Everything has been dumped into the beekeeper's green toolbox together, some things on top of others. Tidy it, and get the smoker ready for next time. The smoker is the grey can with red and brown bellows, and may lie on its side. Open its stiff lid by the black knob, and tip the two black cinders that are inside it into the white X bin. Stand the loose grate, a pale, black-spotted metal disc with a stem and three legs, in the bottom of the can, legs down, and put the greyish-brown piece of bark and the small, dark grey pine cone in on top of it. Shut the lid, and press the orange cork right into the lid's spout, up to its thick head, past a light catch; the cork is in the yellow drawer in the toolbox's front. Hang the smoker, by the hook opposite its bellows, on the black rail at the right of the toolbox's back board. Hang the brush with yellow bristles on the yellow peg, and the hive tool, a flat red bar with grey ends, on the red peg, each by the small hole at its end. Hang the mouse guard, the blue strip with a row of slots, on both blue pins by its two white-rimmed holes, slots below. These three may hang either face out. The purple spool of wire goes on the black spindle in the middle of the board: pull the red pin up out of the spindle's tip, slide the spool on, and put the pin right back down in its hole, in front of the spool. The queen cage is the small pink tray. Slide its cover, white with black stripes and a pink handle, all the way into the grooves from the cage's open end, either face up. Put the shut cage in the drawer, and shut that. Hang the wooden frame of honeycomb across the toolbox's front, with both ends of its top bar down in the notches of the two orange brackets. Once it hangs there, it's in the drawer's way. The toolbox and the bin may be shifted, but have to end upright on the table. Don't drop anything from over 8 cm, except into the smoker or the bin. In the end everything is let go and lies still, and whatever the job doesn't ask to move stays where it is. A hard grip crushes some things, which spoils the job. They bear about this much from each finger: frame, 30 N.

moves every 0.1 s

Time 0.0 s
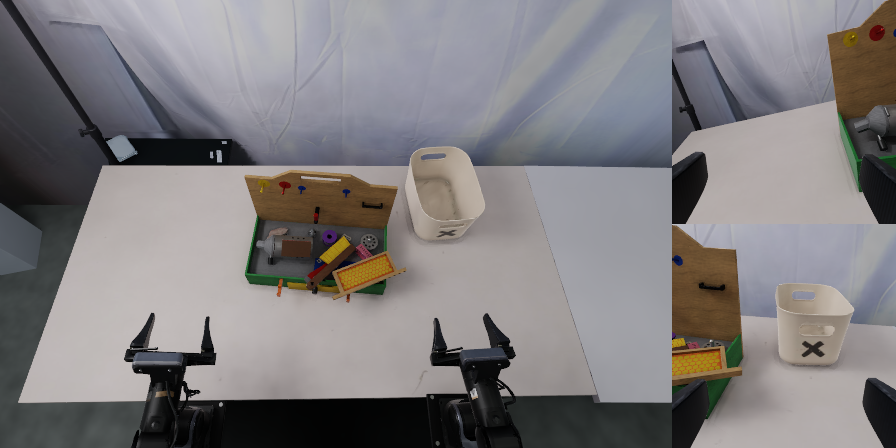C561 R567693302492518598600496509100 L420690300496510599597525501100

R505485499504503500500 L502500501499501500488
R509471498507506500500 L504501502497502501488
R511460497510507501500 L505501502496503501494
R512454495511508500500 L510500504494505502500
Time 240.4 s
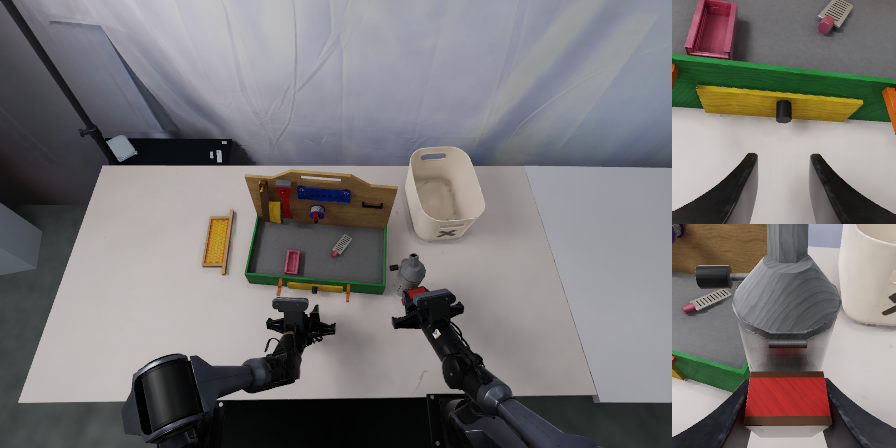C561 R547710323478552582597504523040 L484729317518566573598484490033

R512497507504505499490 L502498509505497499500
R511497507504504499490 L502498509504497499500
R512497506504504498490 L502499509503498499500
R511497506504504498490 L503498510503498499500
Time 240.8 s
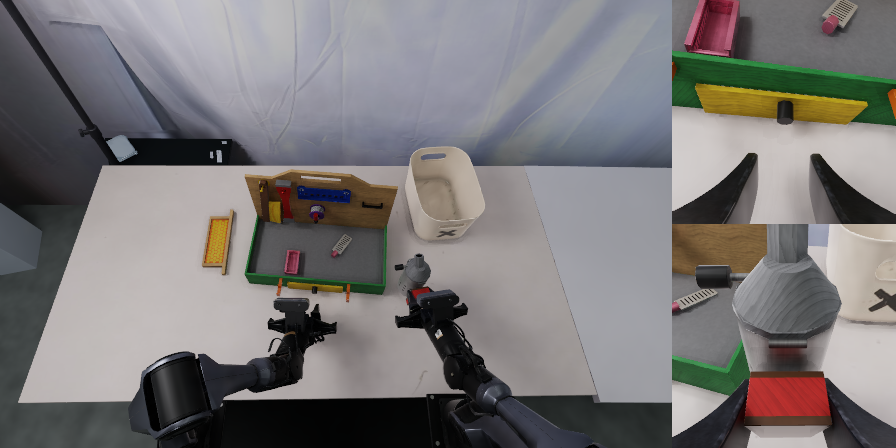C561 R550712323482552583598503520040 L484730318517565574598484492033

R510497506504504498490 L503498510504499499500
R507495506504503499490 L503497509504499499500
R505494506503502499490 L502496508504499499500
R504493505503502499490 L501494508503499499500
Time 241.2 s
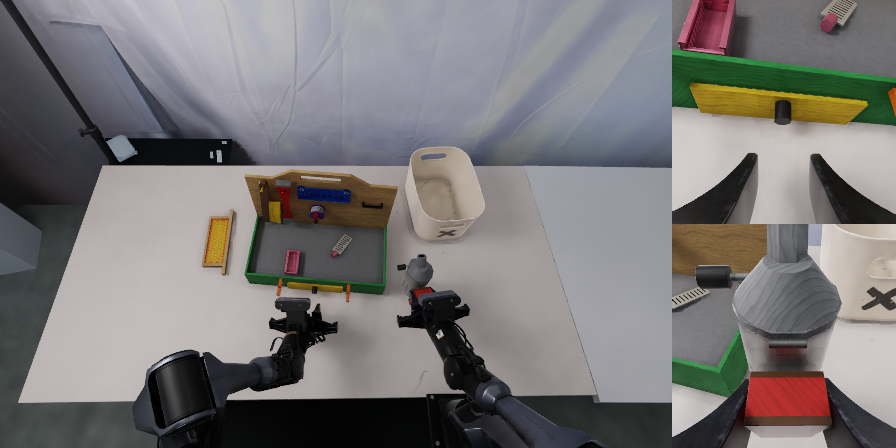C561 R552712323483552584598502518040 L485731318517565574598484492033

R504494505503501499490 L501494508503499499500
R503494505503501499490 L501494507503499500500
R502494505503501500490 L502494507503499499500
R500495504 L501495506503499500500
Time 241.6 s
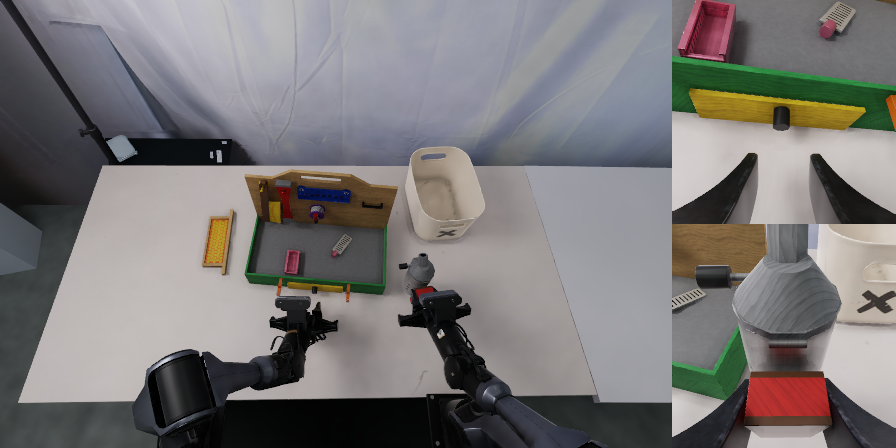C561 R552712324484551585598501517040 L485730320517564575598483492033

R500496503 L500497504
R500497502 L499499502
R500498502
R500498501
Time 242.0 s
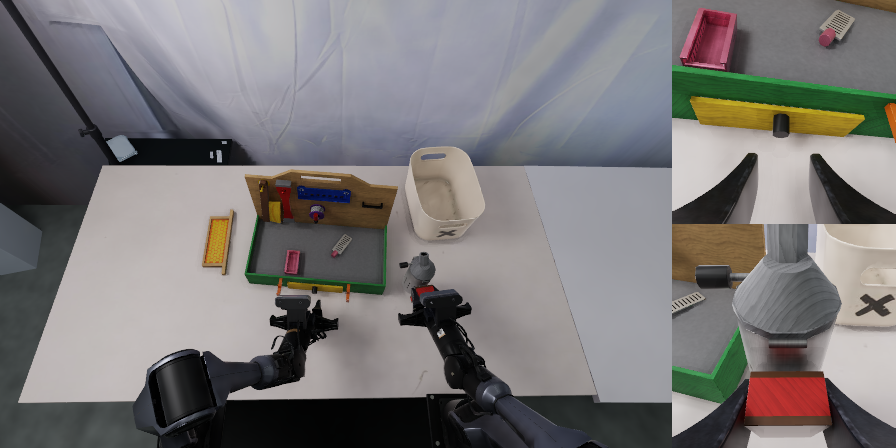C561 R553711324485550585599501517040 L485729320517563576598483492033

hold
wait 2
L501505506
L503511512
L504513516
